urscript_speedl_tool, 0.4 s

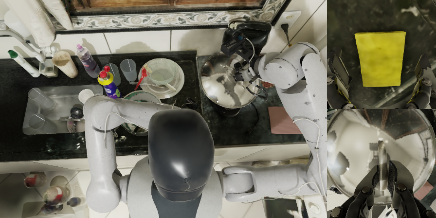R 249 647 380, -24 87 44, 79 -9 60, 13. L 98 1060 319, 23 94 25, 74 0 -67, 104. Camera 1105, -1 94 35, 100 1 0

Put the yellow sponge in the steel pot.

speedl(in_tool([0.000, 0.000, 0.000, 0.00, 0.00, 0.00]), a=5) # right
rq_move(255) # right
speedl(in_tool([-0.023, 0.000, 0.061, 0.00, 0.00, -0.01]), a=5) # left
rq_move(48) # left
